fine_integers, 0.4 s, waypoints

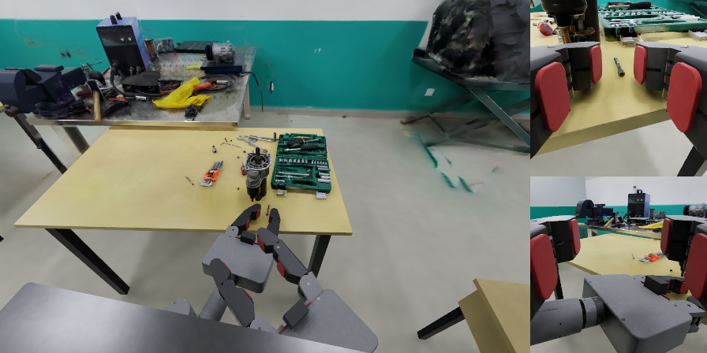R 381 114 206, 66 75 3, 75 -66 -1, 106. L 643 104 24, 96 -16 -22, -17 -98 -5, 47. Base. Head 11 43. Camera 134 12 681, 72 13 -68, 18 -98 -1
38052,11354,20634,-16838,-7509,-17330,10594,64291,10436,2441,23836,-2589,19232,4743,0,0,0,1860,7513

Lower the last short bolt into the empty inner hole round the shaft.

38031,11343,20630,-16841,-7540,-17430,10535,64944,10322,2388,23834,-2653,19118,5114,1,-24,12,1889,7516
